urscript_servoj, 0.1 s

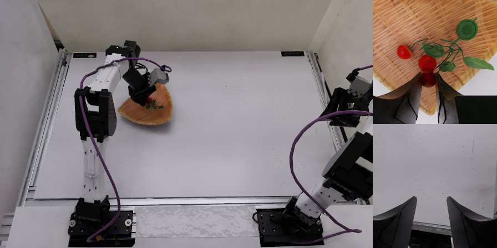R joints -38 92 82 -63 -29 -18, 297 -436 181, 49 24 -84, -15 -93 -35, 45. L joints -10 137 124 -74 25 68, 451 194 68, -2 -42 -91, -97 -19 11, 20. Camera -183 24 963, 51 0 -86, 0 -100 -1
servoj([-0.6550, 1.6113, 1.4372, -1.1039, -0.5092, -0.3186]) # right
rq_move(123) # right
servoj([-0.1695, 2.3858, 2.1605, -1.2970, 0.4342, 1.1841]) # left
rq_move(196) # left

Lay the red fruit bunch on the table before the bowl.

rq_move(121) # right
servoj([-0.1676, 2.3911, 2.1819, -1.3228, 0.4298, 1.1829]) # left
rq_move(230) # left
